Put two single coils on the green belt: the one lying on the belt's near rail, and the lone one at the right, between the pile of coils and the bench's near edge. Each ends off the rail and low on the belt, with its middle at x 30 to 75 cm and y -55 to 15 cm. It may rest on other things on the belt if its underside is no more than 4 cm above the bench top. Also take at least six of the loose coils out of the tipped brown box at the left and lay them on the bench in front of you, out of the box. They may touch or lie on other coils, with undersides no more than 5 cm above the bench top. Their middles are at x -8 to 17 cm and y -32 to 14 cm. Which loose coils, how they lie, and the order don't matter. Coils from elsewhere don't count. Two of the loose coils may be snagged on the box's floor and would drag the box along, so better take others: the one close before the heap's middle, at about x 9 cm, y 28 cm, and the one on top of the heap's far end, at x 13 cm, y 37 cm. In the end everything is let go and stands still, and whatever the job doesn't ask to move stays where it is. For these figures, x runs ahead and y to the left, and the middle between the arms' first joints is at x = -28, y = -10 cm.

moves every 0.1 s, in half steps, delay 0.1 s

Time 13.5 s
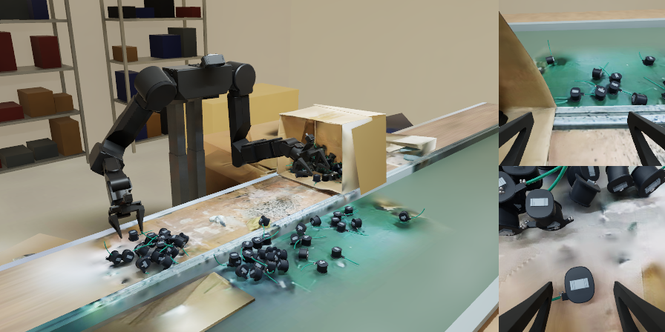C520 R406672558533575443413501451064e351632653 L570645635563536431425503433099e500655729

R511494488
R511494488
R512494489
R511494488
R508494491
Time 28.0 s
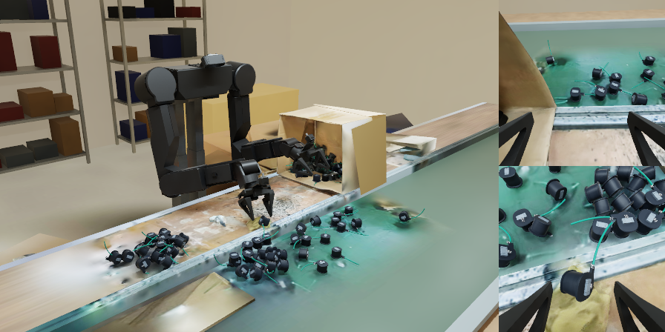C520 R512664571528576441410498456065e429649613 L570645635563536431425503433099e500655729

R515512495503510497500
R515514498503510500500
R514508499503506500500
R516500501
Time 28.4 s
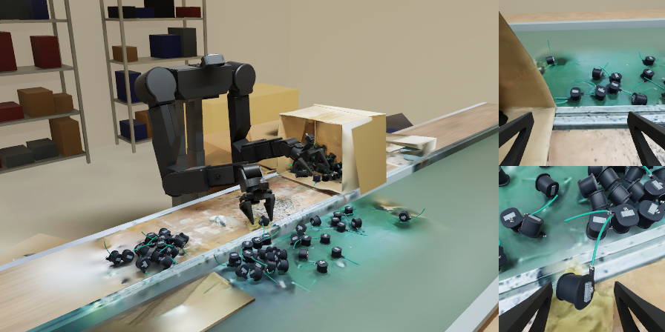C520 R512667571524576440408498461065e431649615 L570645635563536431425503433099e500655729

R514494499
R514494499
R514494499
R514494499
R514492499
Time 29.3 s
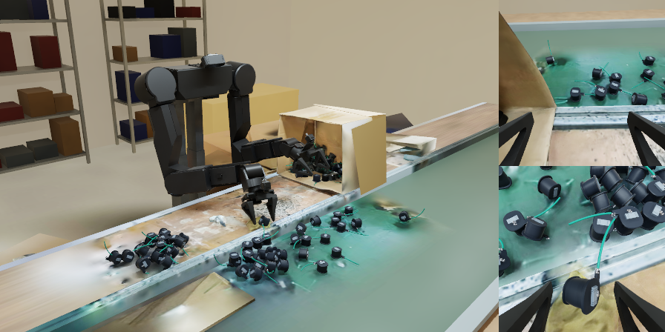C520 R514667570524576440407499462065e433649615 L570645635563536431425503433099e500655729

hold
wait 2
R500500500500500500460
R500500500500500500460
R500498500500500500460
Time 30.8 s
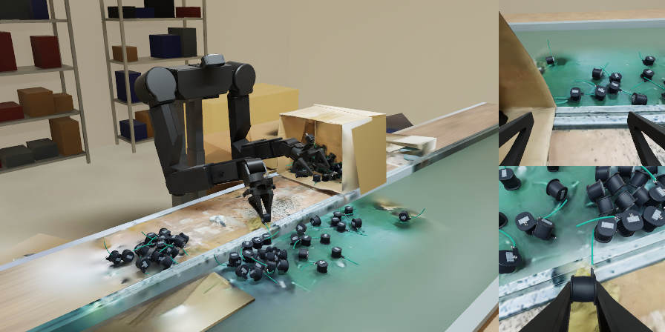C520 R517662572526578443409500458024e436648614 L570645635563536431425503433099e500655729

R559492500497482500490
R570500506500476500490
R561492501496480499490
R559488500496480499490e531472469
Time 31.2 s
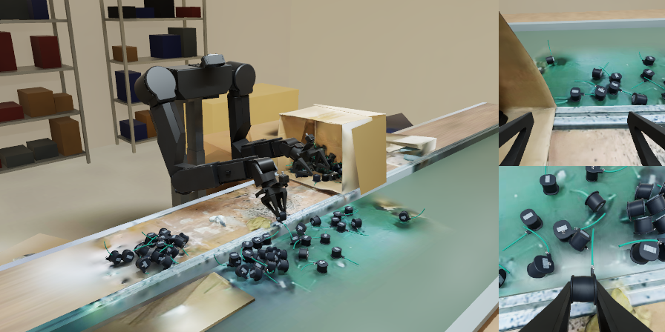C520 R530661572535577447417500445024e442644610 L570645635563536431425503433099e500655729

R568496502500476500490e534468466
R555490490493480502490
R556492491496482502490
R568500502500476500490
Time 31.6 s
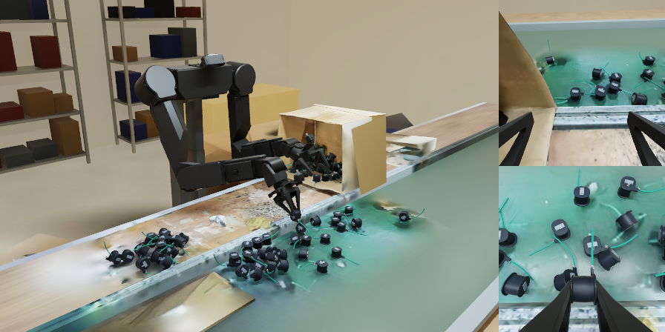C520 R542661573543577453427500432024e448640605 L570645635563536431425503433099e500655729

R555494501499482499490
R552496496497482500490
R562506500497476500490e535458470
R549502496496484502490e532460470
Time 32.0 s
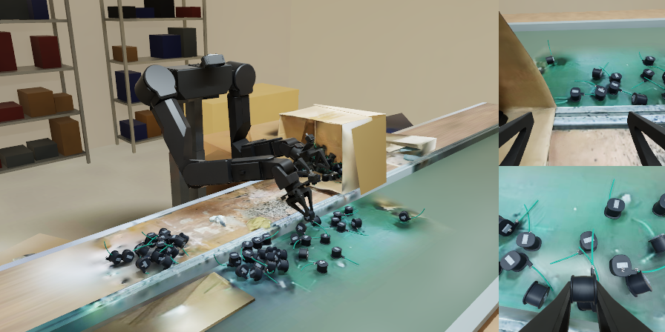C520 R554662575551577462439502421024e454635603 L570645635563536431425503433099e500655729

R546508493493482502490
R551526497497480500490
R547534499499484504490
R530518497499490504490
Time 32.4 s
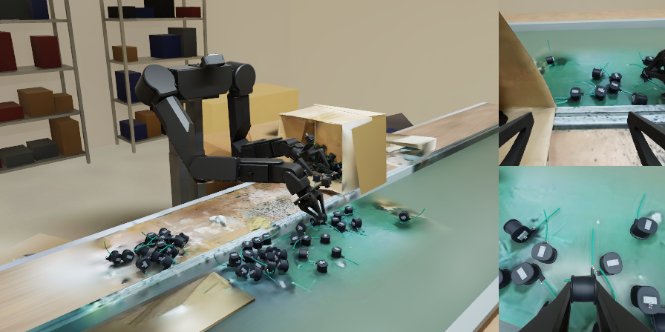C520 R564665575556576469450501413024e460628600 L570645635563536431425503433099e500655729

R514518494
R508522494
R504526498
R507518501e510486492
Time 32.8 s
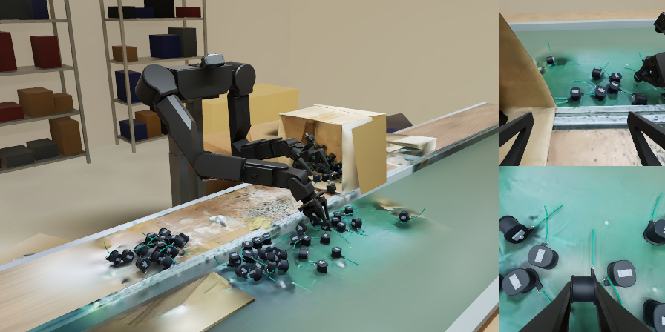C520 R567671575556577470453500412024e464626600 L570645635563536431425503433099e500655729

R508510500e509484490
R505504488492498500490
R504504487
R504508496
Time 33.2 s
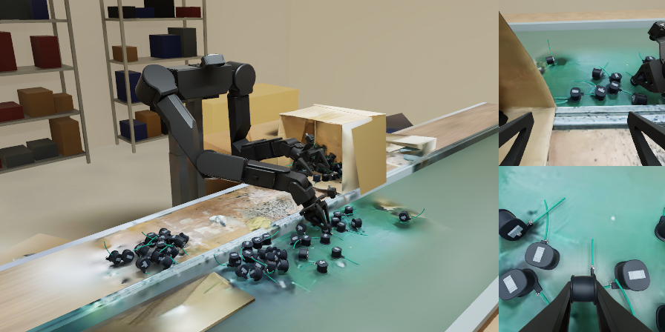C520 R568674575556577470453500412024e465624600 L570645635563536431425503433099e500655729

R507506498
R504506498
R499506499
R497506497e502492491
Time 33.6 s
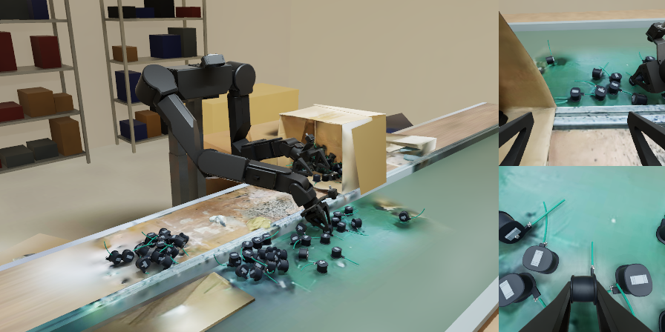C520 R569675575557576469453500412024e466623600 L570645635563536431425503433099e500655729

R497506497e501492490
R492506490
R492504488
R494504492
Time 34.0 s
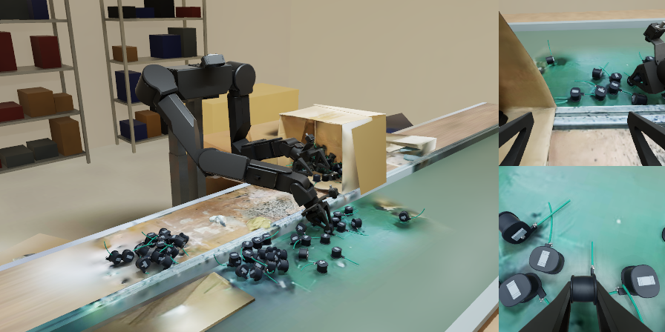C520 R570675576558576470454500411024e467622600 L570645635563536431425503433099e500655729

R494504492
R495504493
R494504492
R494504495
R495504493
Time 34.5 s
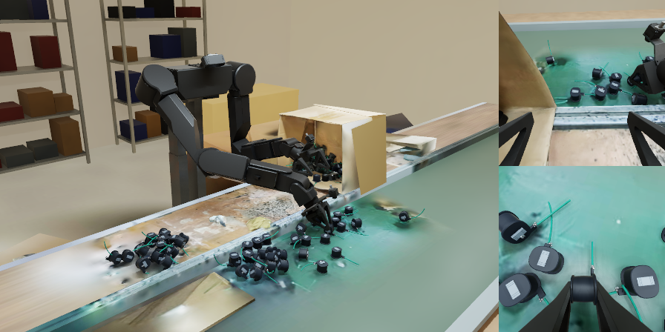C520 R570675576558576470454500411024e467622600 L570645635563536431425503433099e500655729

R495502493
R494504495
R496502496
R497502497
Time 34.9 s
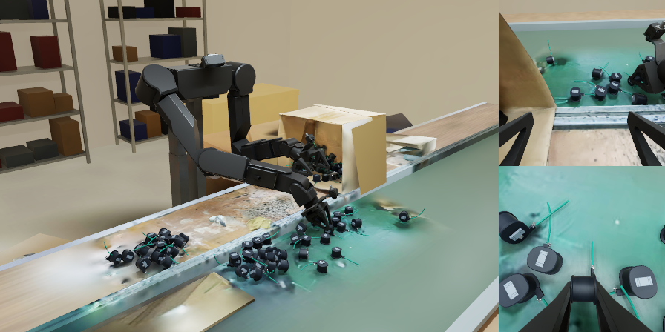C520 R570675576558576470454500411024e467622599 L570645635563536431425503433099e500655729

hold
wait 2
R499502499501500501519 L510504509502486504460
R500500500500500500519 L521508519505472510460
R493472505500500500517 L515506513501472511465
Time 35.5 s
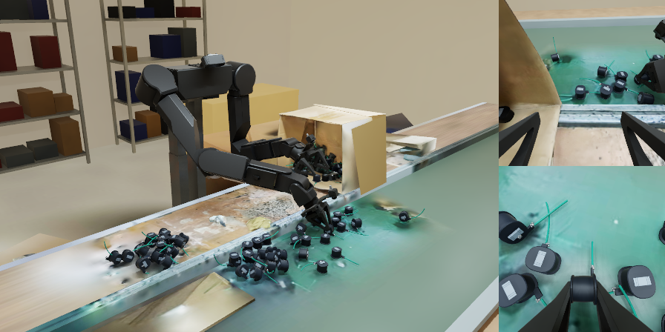C520 R569675575557576469453499412032e467622599 L571647637567539436430503429075e499656728

R497436516 L517498508499474510485
R508414524498494490500 L519502512502476507500
R490426532498498487500 L519504509502478507500
R465442530495504488500 L516512512502478510500e509500475
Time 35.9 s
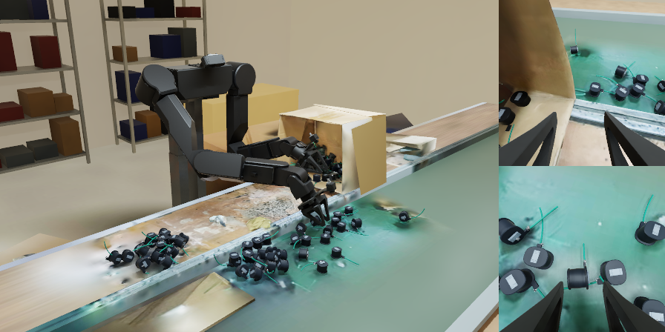C520 R565666573555577468451498413041e462623596 L574647640575544450444501417049e495657720

R453454531495504488500e443532489 L518510510500478508500e516500479
R453452528496504486500e447526487 L513508504505482507500
R456442528495502485500 L514508502503480508500
R458446529496504486500 L516508503502478510500
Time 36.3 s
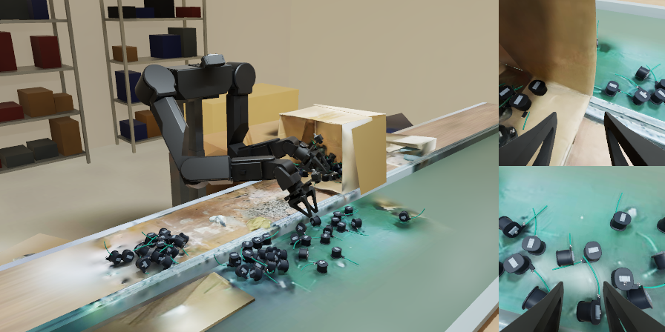C520 R554659573555573460444498417041e451628593 L578648644580549464459500409049e496657716

R450458525497504489500 L513512506502478510500e518498471
R447458517494504486500 L519512512502476510500e527496479
R448464513495502488500 L513510504506482508500
R445474510497502489500 L517508505505480507500
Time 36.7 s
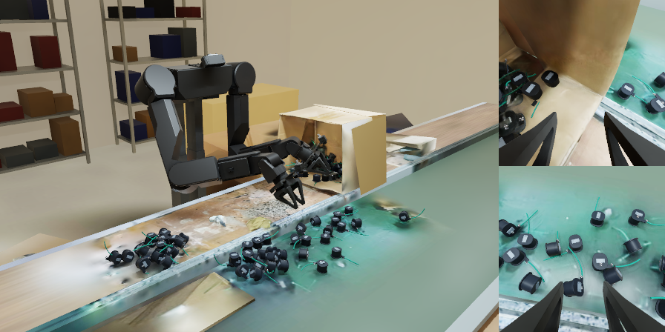C520 R542652573556569454438498421041e441632591 L581650647581555479476499403049e497657709

R442472504495504488500 L517510508500478508500e527494476
R444476503495504490500 L516514506499480510500e530494481
R442478499495504490500 L516510503502482507500
R442476496495506488500 L520508510502478507500
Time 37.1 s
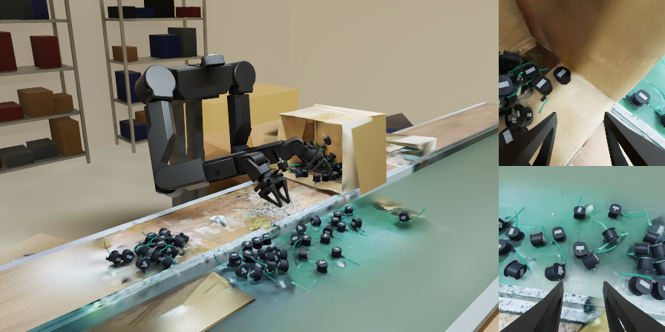C520 R529650572557565449435497424041e429635590 L584651649580559492492498400049e501656704

R437478495495506488500e438520515 L519510509499478510500e527492479
R437478495495506488500 L518514510498478511500e529492480
R437476495495506488500 L519512509502480507500
R439476493494506489500 L518510510502480507500
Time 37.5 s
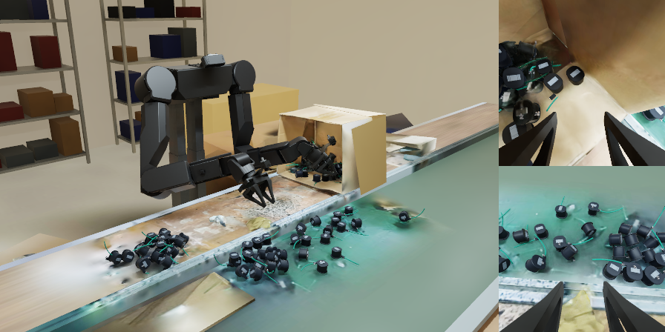C520 R516649568557560444431498428041e417638591 L587652652577564504508497400049e505654700

R439476490494506489500 L518512513499478510500
R445478496497506489500 L515514511499478510500e520490475
R452480497498504490500 L512512505498482509500e517490478
R465480500497502492500 L513510504500488506500
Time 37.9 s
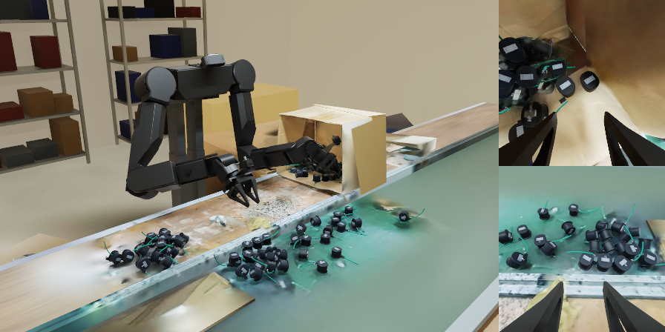C520 R504647565556556438427498432041e406638591 L590654655572568515523497403049e509653695

R480484504498502493500 L509506505502492504500
R495488509500500494500 L510510509499486507500
R503488511 L513512512498478509500
R503488508 L516512509499478510500
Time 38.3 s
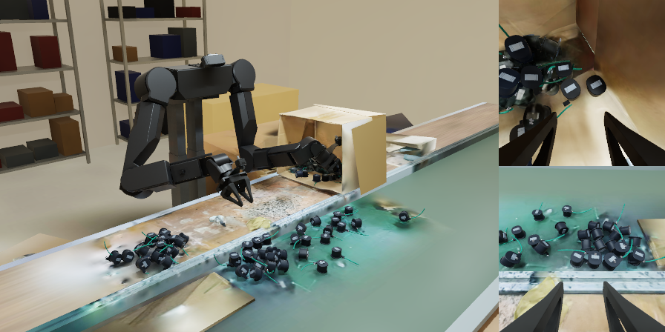C520 R500646564555554437426498433041e401637592 L593654658568570522533498406049e511652692

R503488508 L507510498499490507500
R503488508 L503512500499490507500
R503494508 L503512506499486507500
R503498506 L509510505498486509500
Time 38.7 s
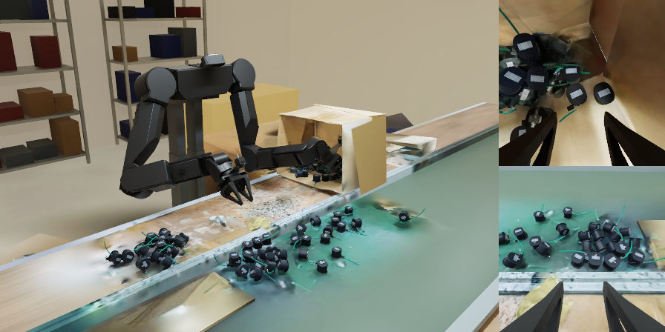C520 R499645564556554437426499433041e401637592 L595656660563572529542499409049e513650688

R504498504 L510508504499486507500e499486462
R503496503 L507510504499486507500e495488463
R503498503 L497512494496494507500
R503498503 L497508494
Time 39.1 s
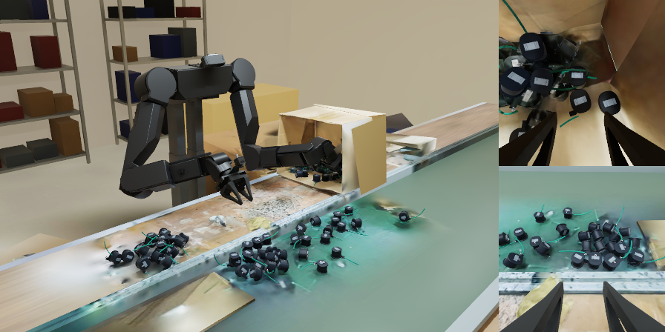C520 R499645564556553437426499433041e401638592 L597656661558575533550500414049e513648683

L499506499
L499504499
L499506499
L497506500
L499504499
hold
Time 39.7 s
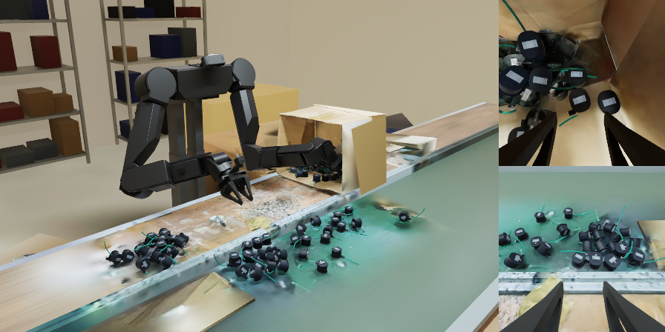C520 R500645564557553437426499433041e401638592 L597657661557575533551500414049e513648682

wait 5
L502520504500500500491
L506536508500500500491
L506538514504500501494
L505534515
L508524515
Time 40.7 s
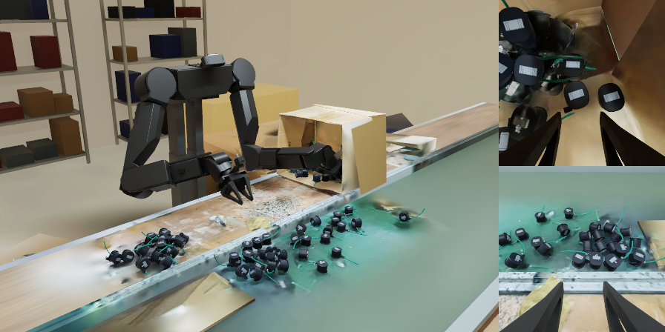C520 R500645564557553437426499433041e401638592 L596664660556577531550499414040e513648683

L515510516
L518504516
L519500517e528500528
L519498517e531500528
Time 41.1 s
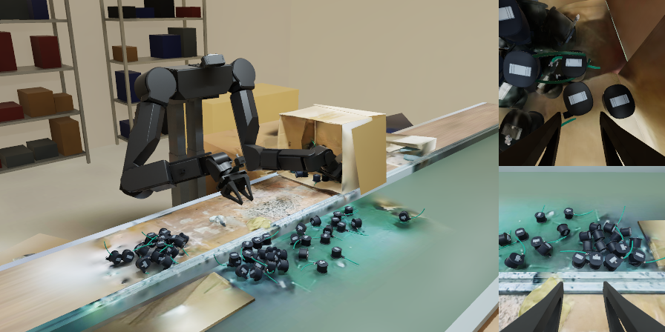C520 R500645564557553437426499433041e401638592 L598667661555577531551499414040e514648685

L524496519505500494500
L515502513
L510500507
L509496508
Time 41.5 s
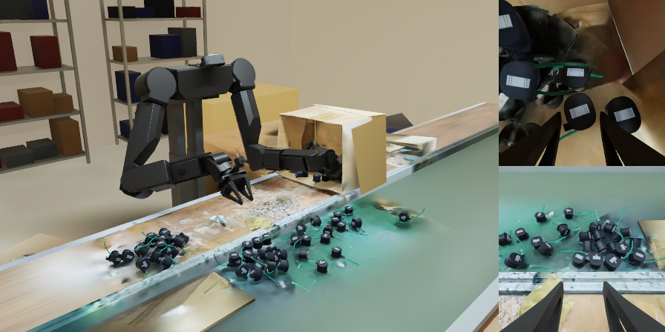C520 R500645564557553437426499433041e401638592 L600667663556577532551499414040e517648687

L507492507
L507492507
L509492505
L509492505
L506494505
L503498503
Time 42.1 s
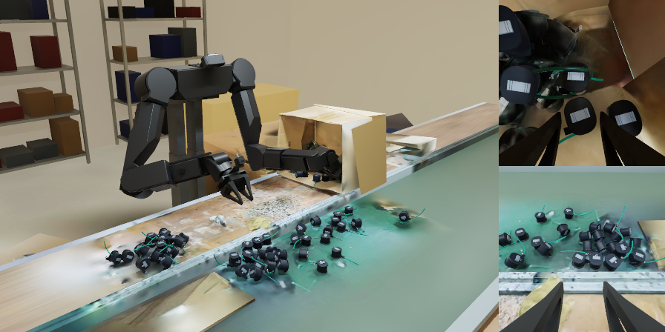C520 R500645564557553437426499433041e401638592 L601667664556576533551499414040e518648688

hold
hold
L500498500500502500495
L500500500500500500495
L500500503500500500490
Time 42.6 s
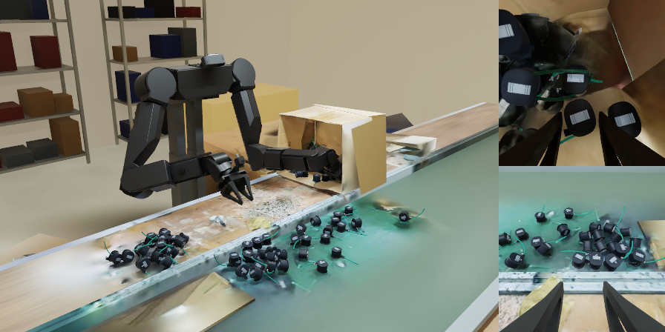C520 R500645564557553437426499433041e401638592 L601667664557576533551499414037e518648688

L499500501500500500490
L500500503500500500490
L500502500501500501490
L499500501500500500495
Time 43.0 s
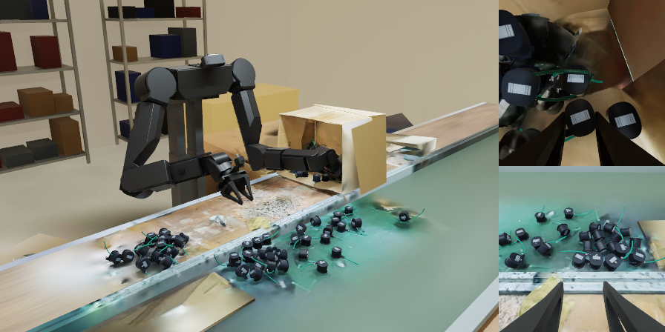C520 R500645564557553437426499433041e401638592 L601667664557576533551499414030e518648688

L500500500500500500495
L496474499500514500495
L494448495499530501505
L468450485497528494500
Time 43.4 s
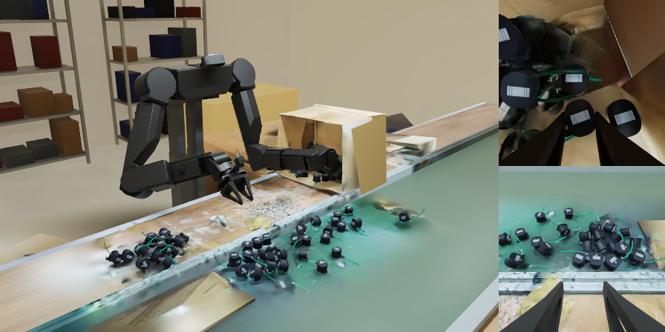C520 R500645564557553437426499433041e401638592 L600666664556577530544503410030e517649690

L447456469495520490500
L438476461496520496500e442516493
L433486455496520499500e434514489
L427486456496520499500
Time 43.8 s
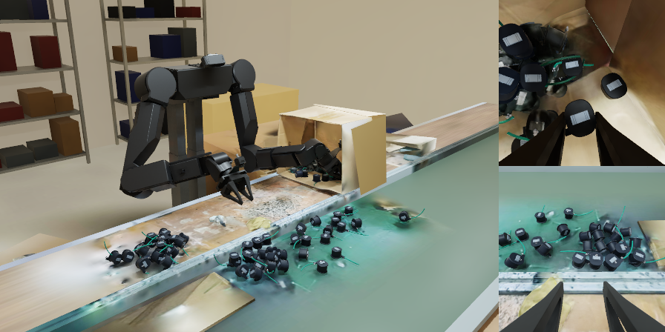C520 R500645564557553437426499433041e401638592 L592660661562576521530502405030e511652695

L436484461497520497500
L434486462496518499500
L431490460496520499500
L434492460494520497500
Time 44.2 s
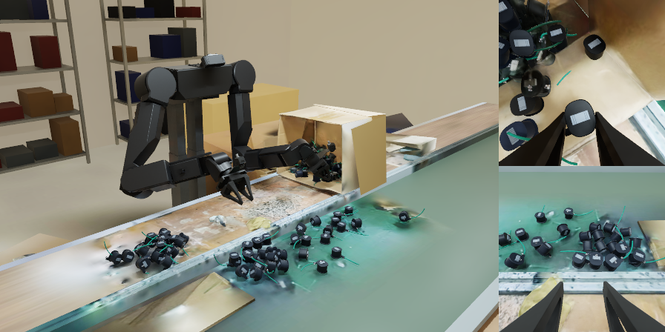C520 R500645564557553437426499433041e401638592 L579660654564576513516503401030e501655696

L434498462496520499500
L433498461496520499500
L433500461496520499500
L431504460494520500500e474504517
